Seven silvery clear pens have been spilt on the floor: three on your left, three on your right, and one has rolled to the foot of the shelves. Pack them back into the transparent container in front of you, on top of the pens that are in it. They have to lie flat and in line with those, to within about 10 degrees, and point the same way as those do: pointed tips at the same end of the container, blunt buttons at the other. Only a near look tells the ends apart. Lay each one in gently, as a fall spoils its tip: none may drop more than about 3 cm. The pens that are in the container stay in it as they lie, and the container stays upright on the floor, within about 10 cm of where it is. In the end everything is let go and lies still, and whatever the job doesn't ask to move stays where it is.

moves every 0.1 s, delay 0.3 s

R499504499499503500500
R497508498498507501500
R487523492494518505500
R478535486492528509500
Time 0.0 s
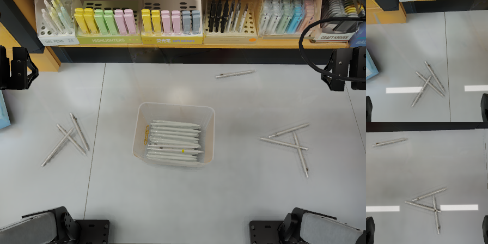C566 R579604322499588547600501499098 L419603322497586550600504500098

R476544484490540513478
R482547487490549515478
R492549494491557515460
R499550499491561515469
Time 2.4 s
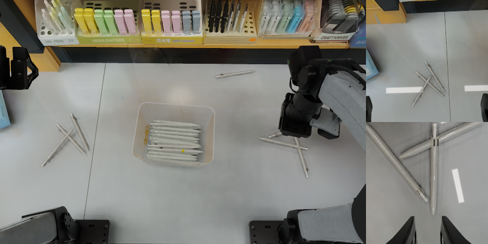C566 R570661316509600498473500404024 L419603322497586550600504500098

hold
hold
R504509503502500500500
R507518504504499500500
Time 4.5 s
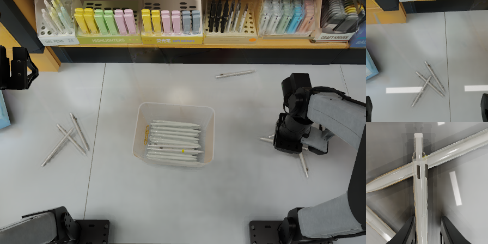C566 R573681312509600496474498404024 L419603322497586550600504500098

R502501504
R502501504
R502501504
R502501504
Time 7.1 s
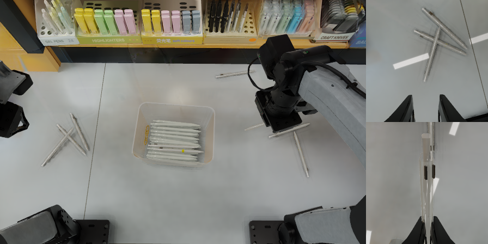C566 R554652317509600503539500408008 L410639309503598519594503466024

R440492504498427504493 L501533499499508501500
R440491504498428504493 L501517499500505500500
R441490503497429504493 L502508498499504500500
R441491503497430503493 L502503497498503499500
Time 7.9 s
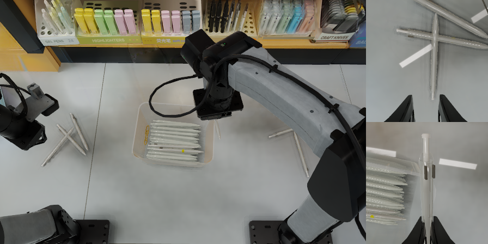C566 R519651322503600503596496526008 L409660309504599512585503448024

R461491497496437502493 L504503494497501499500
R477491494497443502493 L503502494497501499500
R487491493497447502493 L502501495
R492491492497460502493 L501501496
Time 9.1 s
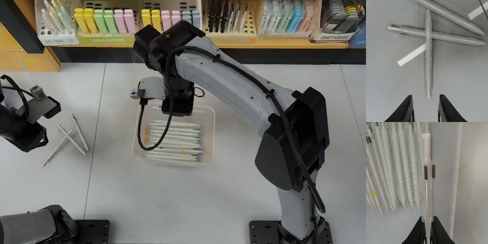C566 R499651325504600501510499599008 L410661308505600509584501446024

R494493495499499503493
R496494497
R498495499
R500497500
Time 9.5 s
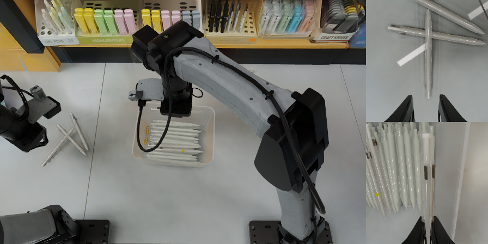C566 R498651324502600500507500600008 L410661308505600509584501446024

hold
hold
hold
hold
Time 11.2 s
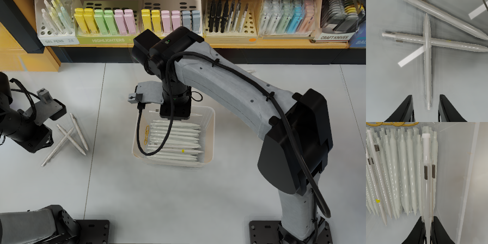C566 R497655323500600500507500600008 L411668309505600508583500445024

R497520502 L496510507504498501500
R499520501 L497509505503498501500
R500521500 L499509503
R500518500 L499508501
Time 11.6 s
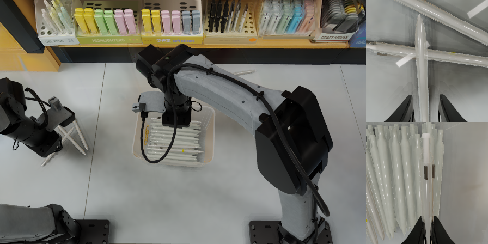C566 R497664323499600501507499600008 L412677309505600508583500445024

R500518500 L499507501500499500500
R501517498498500498493 L499504501
R502516498498500497493 L499502501
R502515498498500497493 L498500502
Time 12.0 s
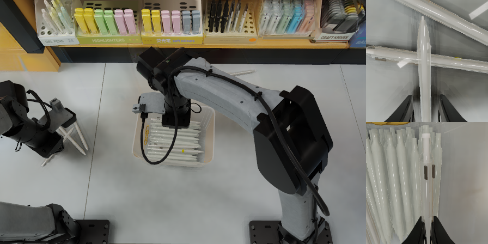C566 R497666323498600502507498600008 L412680309505600509584501445024

R502515498498500497493 L498500502
R502515498498500497493 L498500502
R502514498498500498493 L499500502
R502514498498500497493
R502513498498500498493
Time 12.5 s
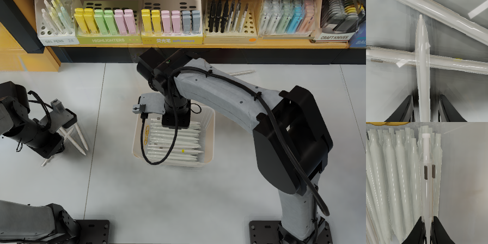C566 R496666323498600502507498600008 L412680309505600508584500445024

R501508499
R501503499
hold
hold
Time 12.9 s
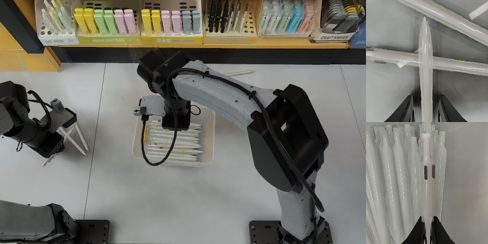C566 R497669323500600500507500600008 L412680310505600509584501445024

hold
hold
R500498500500500500514 L500500499500500500476
R500498500500500500510 L500500499500500500476
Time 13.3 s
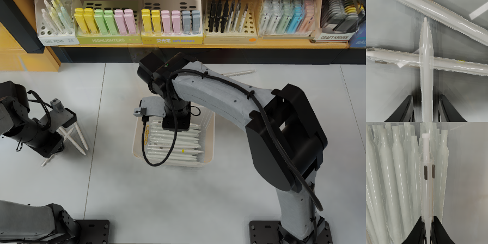C566 R497670323500600500507500600008 L412680310505599509584501446024

R500498500500500500508 L500500499500500500492
L500500500500500500493
L500500499500500500493
hold
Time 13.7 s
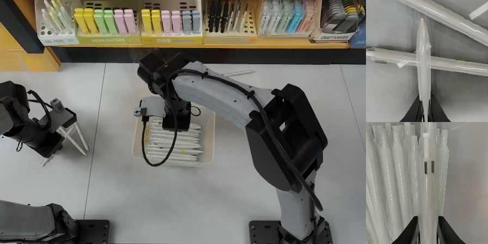C566 R497670323500600500507500600018 L412680310505600509584501446007

R503491498499500499500 L502493495498500499493
R505485495498500497500 L504487490496500498493
R510463496498501498500 L511465488495503498493
R514443499 L516444489496505498493
R535437502501499501500 L534426494499515500493
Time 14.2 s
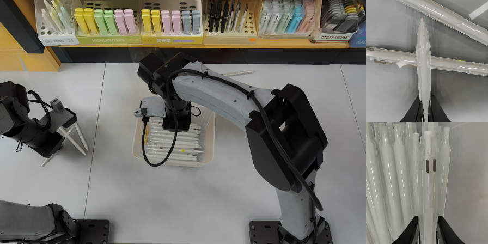C566 R498670322501600499507501600018 L412680309505600508584500446008

R555437504503497503500 L553422492499524501493
R576455504502491502500 L571436487497531501493
R583476502501485501500 L575450485496533502493
R583495498499480499500 L575471485495533503493
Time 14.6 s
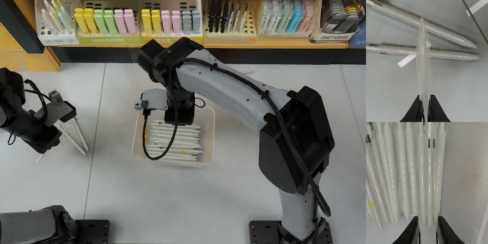C566 R502657323501600499507501600018 L419665309505600508578501437008

R580501498499478499500 L574484488497532504493
R578500502501478500500 L573493490497529504493
R577497506504479501500 L574496492498527504493
R577506508505480501500 L574495494499523504493
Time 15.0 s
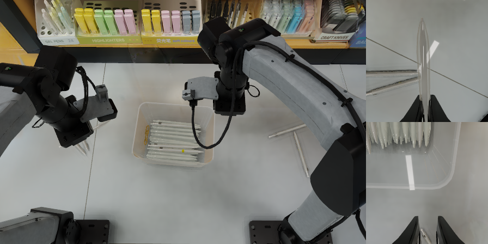C566 R530649324501600499501501600018 L445650307506600505545502411008

R578516508505480500500 L575494495500521503493
R575527506503480500500 L572494496501517503493
R573532506503481500500 L569495496501515503493
R552525504503483500500 L550495498501509503493
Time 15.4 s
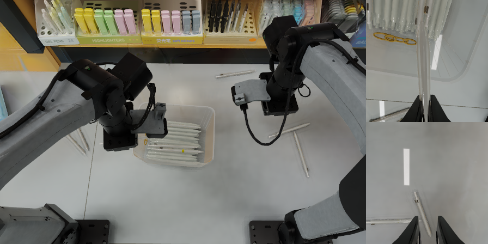C566 R557650324500600499490501599018 L472650303503600500511500401008

R533519502501485500500 L532496499500505502493
R513512503500488500500 L512495499
R504507502500491500500 L502495501
R502505500499495500500 L500495500
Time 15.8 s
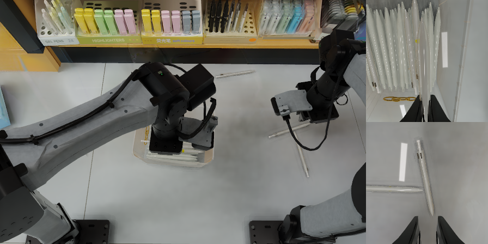C566 R580658324500600500481500598018 L494650301501600501492501400008

R501504499499497500500 L500496501
R501504498 L501496501
R501504498 L501496502
R501504497 L501497501
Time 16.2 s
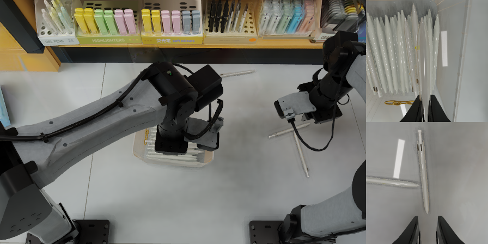C566 R581660325500600501473499596018 L496650301500600500492500400008

R501504498
R501502499
hold
hold
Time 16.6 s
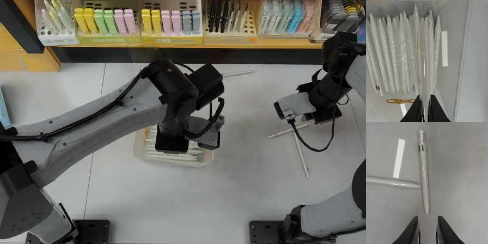C566 R581660325500600500471500596018 L496649302500600501493500400008

hold
R499509502502501500500 L503509502502500498493
R497518505504501499500 L506519503503500497493
R495533503503501500500 L505535502502500497493
R495542504503502500500 L504546500
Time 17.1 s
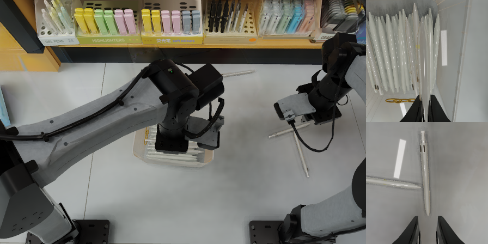C566 R581661324500600500471500596018 L496649302499600500493500400008

R496538504 L503541499501500498493
R496530505502501500500 L504534499501500498493
R497515508503501500500 L505522501
R497508507 L504516500
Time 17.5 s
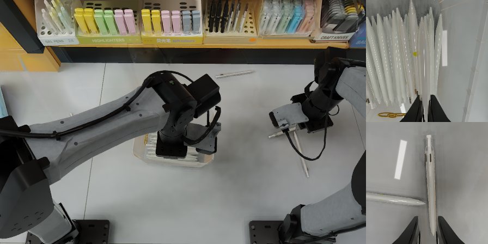C566 R581672322500600498471502596018 L495659301499600500493500400008

R497506504 L502514499501501499493
R497506502 L501514498
R497506502 L500513497
R497506502 L499512497
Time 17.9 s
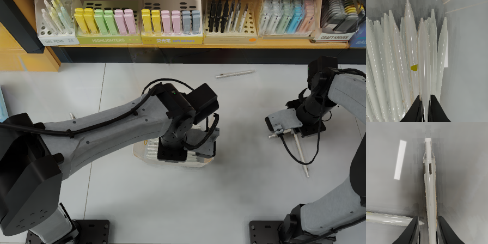C566 R581678322500600499472501596018 L496665301500600501493501400008

R496506501 L498509497
R497504502 L498507497
R497503501 L498506497
R496502501 L498506497
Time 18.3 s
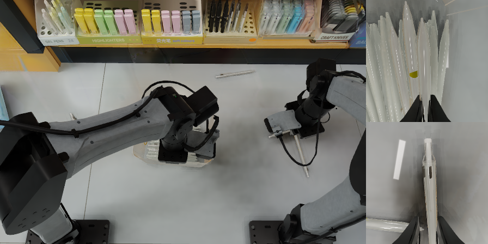C566 R581680323500600500472500596018 L496667301500600501493501400007

R496501501 L498506497
R496500501 L499504498
R497500501 L500502499
R497500500
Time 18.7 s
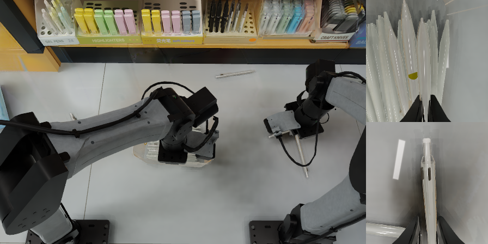C566 R581681323500600500472500596018 L496668301500600501493501400007

hold
hold
hold
hold
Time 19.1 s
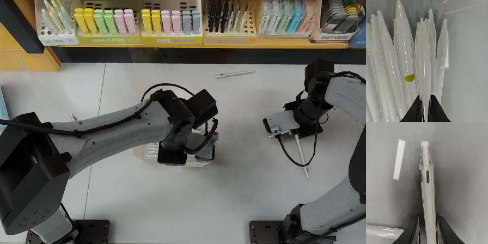C566 R580681323500600500472500596018 L495669301500600501493501400007

hold
R499500500499500500491 L500499500499500500514
R499500500499500500491 L500499500499500500510
L500499500499500500508
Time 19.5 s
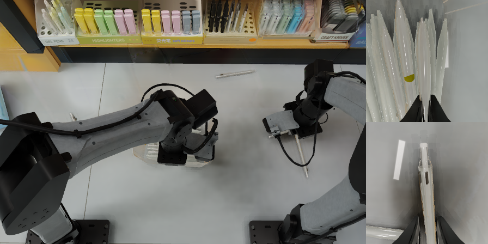C566 R580681323500600500473500596018 L495669301500600501493501400007

hold
hold
hold
hold
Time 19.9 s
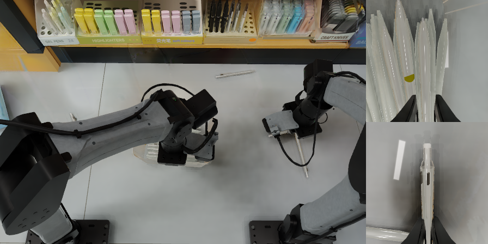C566 R580681323500600500473500596008 L495669301500600501493501400018

L498493497499500501500
L495486495498500503500
R500500500500500500492 L490465497498499503500
R500500500500500500492 L485446500498497502500
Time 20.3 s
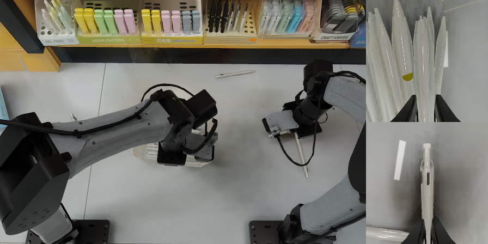C566 R580681323500600499473501596008 L495669300499600501493501400018

R500493496498500500493 L469440508500498500500
R499486492496500501493 L451442514501500498500
R493465490496498501493 L433460518501505498500
R487445490497496500493 L429477519501511499500
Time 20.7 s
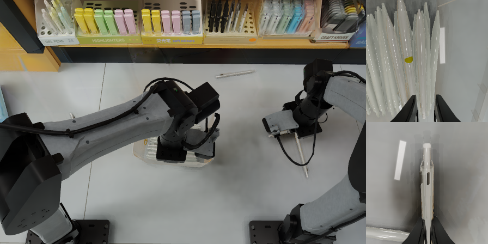C566 R580681323500600499473501596008 L494660301497600499493499400018

R466428492500495500493 L428492517500515500510
R448420492501495499493 L428499514499517501510
R432431490501500499493 L430501516500517500514
R426444488500507499493 L432499519502517499509
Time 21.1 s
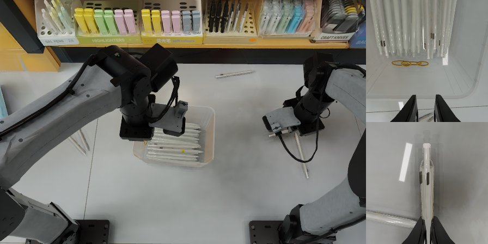C566 R577672321499600495470505595007 L474648309500600501495501400020

R426466487500513500493 L432508520503517499507
R427481489501517500493 L433516523504518499500
R428493491500521500493 L435527520504519500500
R427499493499523500493 L438533521503519500500
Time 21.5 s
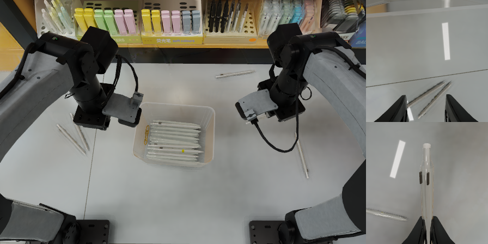C566 R552651322500600499462501592007 L450649316500600499487499401036

R426499496500526500493 L456530515501517500500
R425498497501527500493 L471523510500515500500
R427498498502528500493 L488511505501511500500
R430499498502529501493 L496505501501508500500
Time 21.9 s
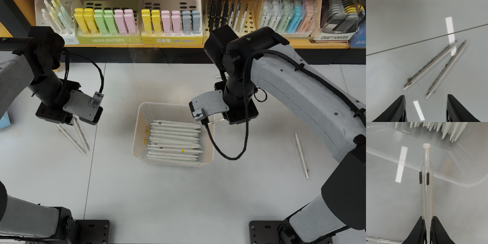C566 R526649319502600498472503596007 L428656321500600500476500403038

R450498499502525501493 L498504498500504500500
R468497501502520502493 L498504497
R487495503502514501493 L498504496
R496495504502509502493 L498504496
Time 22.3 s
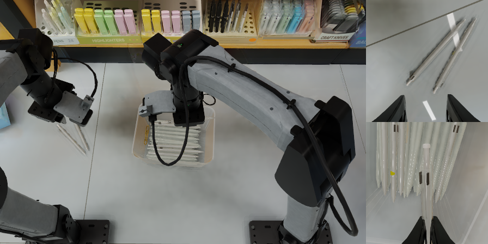C566 R501650317502600498492502600008 L424659324501600501467501406038

R499496505501506502493 L498503497
R500497506501504502493 L499501499
R499497505502502502493
R498497505502502502493
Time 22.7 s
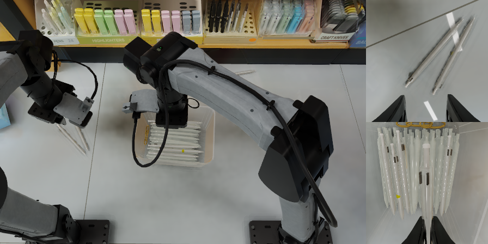C566 R495650316502600499504501600008 L423660323501600500465500406038

R498497505
R498497505
R498497505
R498497504
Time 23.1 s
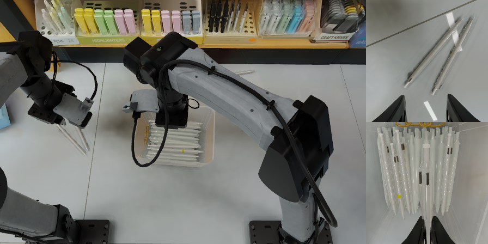C566 R495650316502600498506502600008 L423661323501600500465500406038

R498497502
R499498501
hold
hold
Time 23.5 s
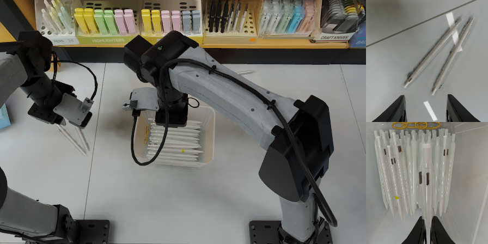C566 R495650317501600499507501600008 L423661323501600500465500406038

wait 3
R497508503501500501493 L499509504502500500500
R495517506502500503493 L499518508504500500500
R496534506 L499533508503500500500
R500548503 L499543509503500500500
R501544501500499500493 L499542507
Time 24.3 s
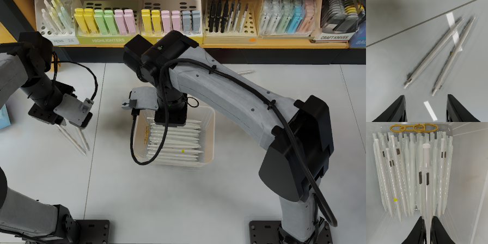C566 R494650318500600501507499600008 L423662323501600500465501406038

R500535500500499500493 L499536505500500500500
R499524500 L499522507
R502521498499499499493 L499515508
R503519497 L499513505
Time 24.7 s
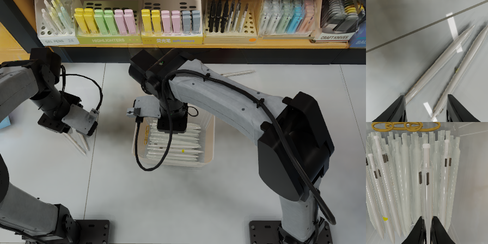C566 R495662318500600501508499600008 L423674322501600500465500406038

R502519497 L499513502
R503519497498499498493 L500513500
R505519495497499497493 L500511499498500500500
R506518494497499496493 L500509500
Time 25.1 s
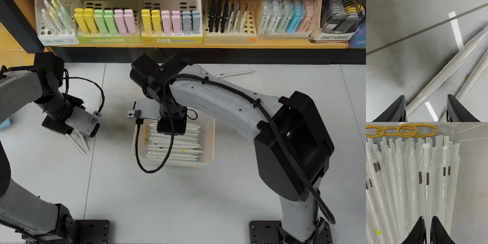C566 R494665319498600502508498600008 L423677323500600502465502406038

R506516494497499496493 L500507500
R505515495497499496493 L500506500
R506515495497499496493 L500505500
R506515495497499496493 L500505500
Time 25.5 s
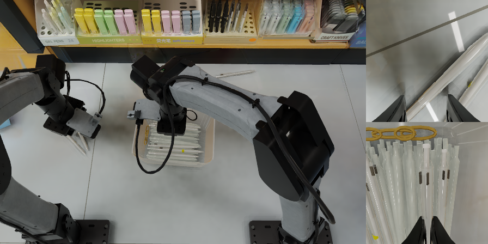C566 R494666319497600503508497600008 L423679323500600502465502406038

R506515495497499496493 L500504500
R505513495497499497493 L500502500
R504508497 L500500501
R502502499
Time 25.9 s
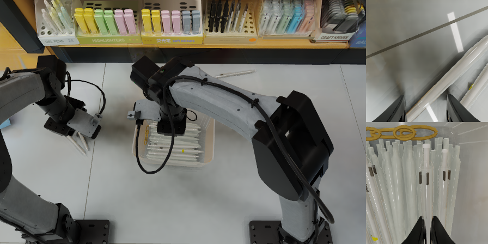C566 R494667319498600502508498600008 L423680323501600500465501406038

hold
hold
R500499500500500500514 L499500501500500500462
R500499500500500500510 L499500501500500500462
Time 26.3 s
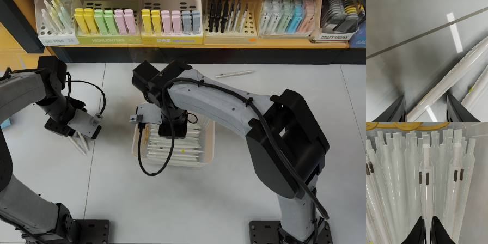C566 R495670318501600500507500600008 L423681323501600500465500406038

R500499500500500500507 L499500501500500500485
L500499501500500500493
L500499501501500500493
L500499501501500500493
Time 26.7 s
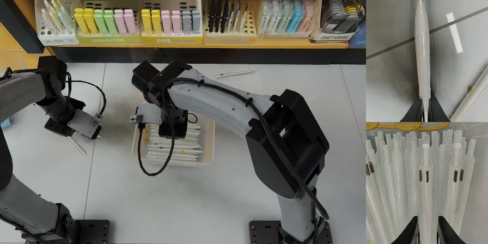C566 R495670318501600500507500600018 L423681323501600500465500406008

hold
R502494497499500499500
R505488495498500498500
R508468495498501498500
R509449496
R519437498501511501500 L500492496498500500493
R532434498503520502500 L501486491496500499493
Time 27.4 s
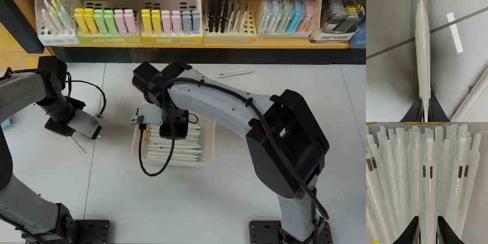C566 R496669317503600498507502600017 L423681323501600500465500406008

R547449495503537502500 L507464488495502499493
R552466494503549502500 L513444486495504499493
R557485490500559501500 L535427484497505500493
R557494489499563500500 L556422478497505501493
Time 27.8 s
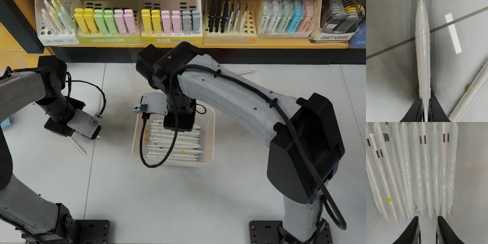C566 R501655318501600499517501599017 L423680322501600498465498406008

R555495491500567500500 L573427471496499501493
R552494492502569501500 L576432469495491501493
R551493493503571501500 L575452471496484501493
R551493493504572501500 L575468474497480500493
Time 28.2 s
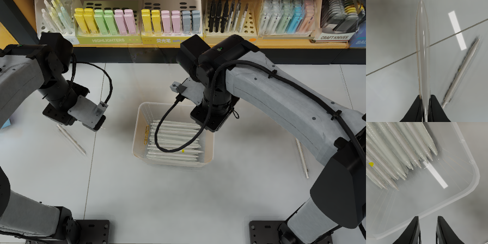C566 R521650315502600498566500575017 L435658322501600502458502409008

R551494494504574501500 L575491474497477500493
R551495494503575501500 L576504478497475500493
R551496495503577500511 L574517481497474501493
R551498496503578500511 L572521484498473500493
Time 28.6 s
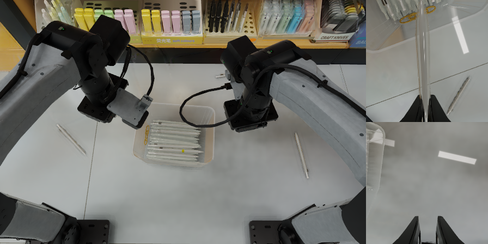C566 R540649312502600497599498514017 L463642316502600504462504408008

R551503495503579500516 L553518491499476500493
R552508495504580500511 L536512496501480499493
R552512496504581499511 L518504500501486499493
R553515498504582499505 L510500502501490498493
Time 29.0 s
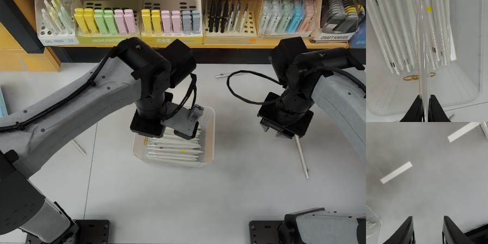C566 R558649310500600497580498441030 L487647309499600500478500403008

R549516499504580498500 L507499502501494499493
R545516499504578498500 L506500501501497499493
R530516500503567498500 L506500501
R518516502502559498500 L506500501
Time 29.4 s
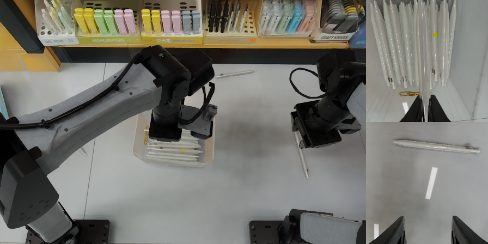C566 R576654307499600497511497401043 L492649308499600500491500400008

R507513502501542499500 L505500501
R503509501500530499500 L503501501
R502505500501518499500
R502503500500512499500
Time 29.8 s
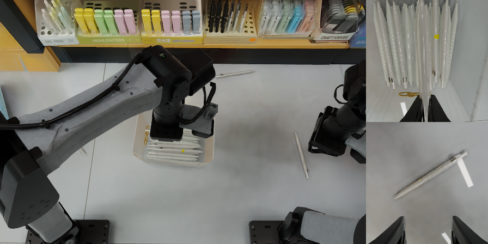C566 R586659306499600499448498415043 L493649308499600500493500400008

R502502499500507499500
R502500499500505499500
R501500499500503499500
R501500498500503499500
